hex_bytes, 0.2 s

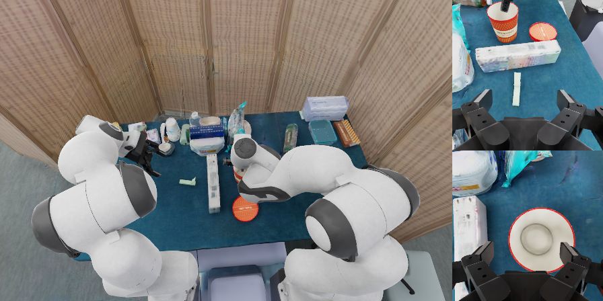R 59 982 553, 0 94 35, 100 0 -1, 85. L -266 928 520, 67 74 -7, -10 0 -100, 85. Camera 1141, 0 84 54, 100 0 0

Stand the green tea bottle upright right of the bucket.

85D95F82C7E67F984F000800800800800800800000
